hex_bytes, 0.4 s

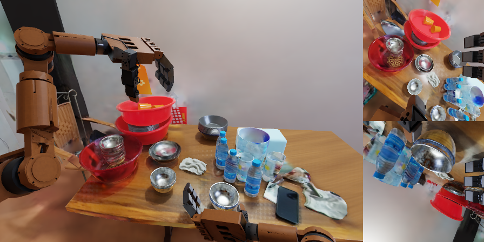R 163 580 450, 54 1 84, 75 44 -49, 114, tips -130 -30 147, -228 -163 110, -204 -195 107, -177 -221 95. L -147 178 588, -32 94 5, 13 -1 99, 114, tips -131 41 142, -207 170 113, -182 200 110, -153 225 98. Base. Camera 657, -1 45 89, 100 2 0

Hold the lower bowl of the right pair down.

77B85F9437B080F81F0007F38007FD8008008008008008008008008008008008008008008000FC800800800800800800800800800800800800800800800
